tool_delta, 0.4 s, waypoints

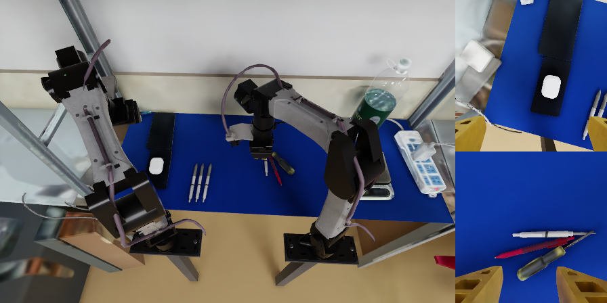R 94 689 457, 0 100 5, 2 -5 100, 38. L -300 549 454, -8 91 40, 98 0 21, 76. Camera 828, 0 84 54, 100 1 0

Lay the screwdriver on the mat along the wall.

R428512504505498560499 L500500500500500500501
